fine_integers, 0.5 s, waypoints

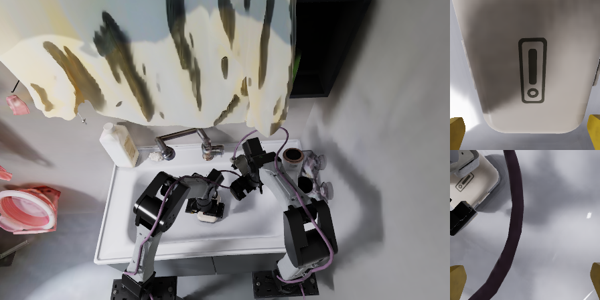R 317 -136 105, 19 14 -97, 57 -82 -1, 94. L 284 33 -72, -3 2 -100, -21 -98 -1, 94. Camera -92 -38 985, 54 -2 -84, -5 -100 -1
31689,-13643,10506,-29045,-9143,-3467,9392,28354,3256,-7186,-31062,3319,555,9433

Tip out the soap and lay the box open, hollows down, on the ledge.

31689,-13643,10507,-29065,-9122,-3442,9440,28658,2855,-10375,-31175,3335,357,9440
